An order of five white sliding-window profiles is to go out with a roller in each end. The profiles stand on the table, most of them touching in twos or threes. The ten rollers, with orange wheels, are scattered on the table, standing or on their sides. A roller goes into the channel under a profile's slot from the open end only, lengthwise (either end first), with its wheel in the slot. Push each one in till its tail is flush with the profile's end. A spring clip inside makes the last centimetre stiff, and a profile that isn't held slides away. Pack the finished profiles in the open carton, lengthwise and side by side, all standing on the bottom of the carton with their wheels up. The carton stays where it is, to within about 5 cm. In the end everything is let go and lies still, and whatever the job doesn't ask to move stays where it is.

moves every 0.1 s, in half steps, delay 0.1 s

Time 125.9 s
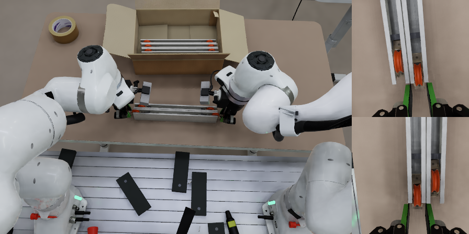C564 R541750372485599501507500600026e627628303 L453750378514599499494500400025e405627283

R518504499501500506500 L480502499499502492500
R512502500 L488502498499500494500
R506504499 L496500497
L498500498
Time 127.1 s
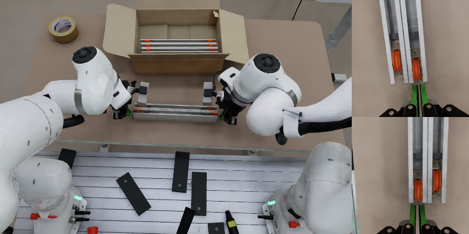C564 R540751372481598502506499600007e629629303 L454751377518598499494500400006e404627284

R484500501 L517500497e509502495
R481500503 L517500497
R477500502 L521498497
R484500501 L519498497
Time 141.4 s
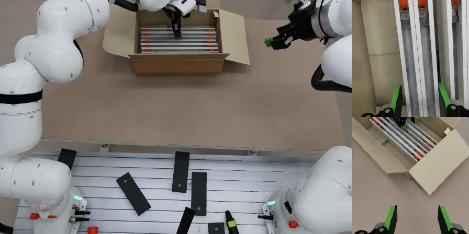C564 R570683406458581542571500571061e647645271 L501745463512599500503500400052e415662374

L494432497499500494500
L485422491500500486500
L476408484499500480500
L466400464500500486500
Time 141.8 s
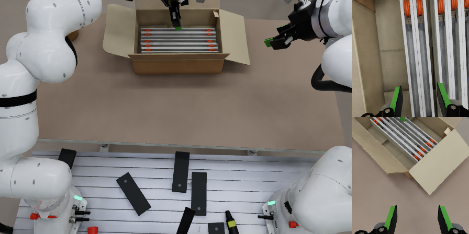C564 R570683406458581542571500571061e647645271 L500727463519598501503500400052e411655369

L462408449499500492500
L466416439
L461414443499500494500
L459412444499500494500
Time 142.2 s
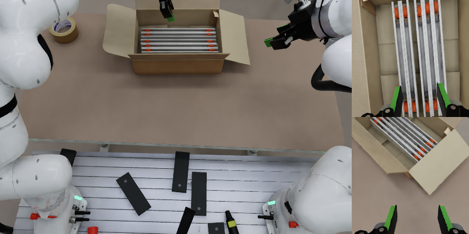C564 R570683406458581542571500571061e647645271 L493706453525597501503500400052e403640357

L461414445499500494500
L461414443499502496500
L461412445499502494500
L475452467
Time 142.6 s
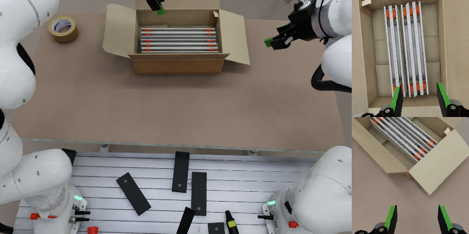C564 R570683406458581542571500571061e647645271 L485687442529596501502500400052e401631342

L492492488
L506518503
L501508506
hold
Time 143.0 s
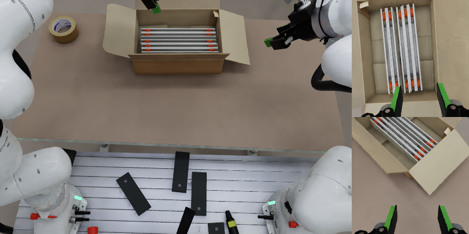C564 R570683406458581542571500571061e647645271 L483683439530595500502500400052e401628336

hold
L498504502
hold
hold
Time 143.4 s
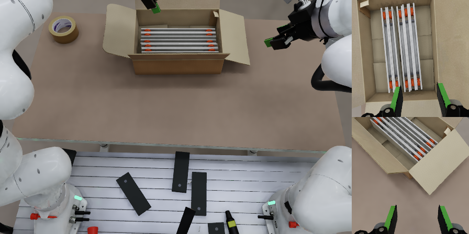C564 R570683406458581542571500571061e647645271 L483683439530595501502500400052e401628336

hold
hold
hold
hold
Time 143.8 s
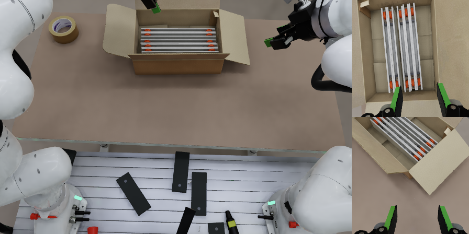C564 R570683406458581542571500571061e647645271 L483683439530595501502500400052e401628336

hold
hold
hold
hold
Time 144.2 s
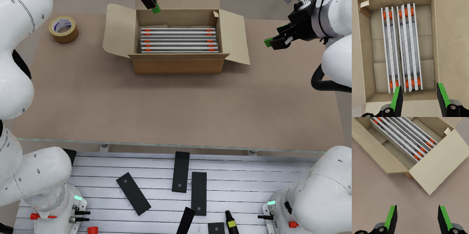C564 R570683406458581542571500571061e647645271 L483683440530595501502500400052e401628336

hold
hold
hold
hold
